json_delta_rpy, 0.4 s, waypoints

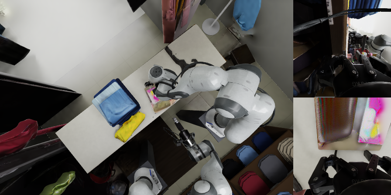R 511 -159 2, 0 0 -100, 17 99 0, 87. L 183 -105 8, 99 -12 0, 0 0 100, 38. Camera 385 9 1129, 6 -4 -100, -63 -78 0

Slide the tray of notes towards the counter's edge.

{"right": {"position": {"x": -37.1, "y": -0.3, "z": -0.7}, "rotation": {"roll": 0.2, "pitch": 0.2, "yaw": -3.7}}, "left": {"position": {"x": 0.1, "y": 0.0, "z": 0.1}, "grip": 0.45}}
